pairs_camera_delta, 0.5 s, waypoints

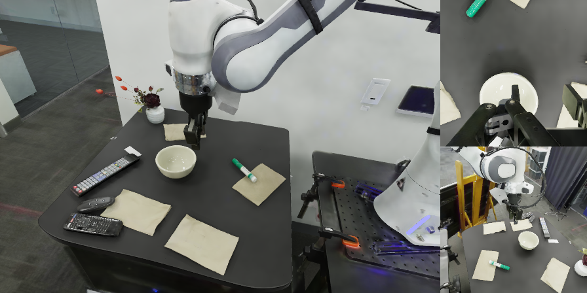R -57 -20 655, -2 68 74, -19 72 -67, 52. Camera 608, 7 -77 -63

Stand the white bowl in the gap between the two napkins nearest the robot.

position x=-111 y=+67 z=+65 rotation rx=+3.7 ry=+0.3 rz=+1.0 grip=+1
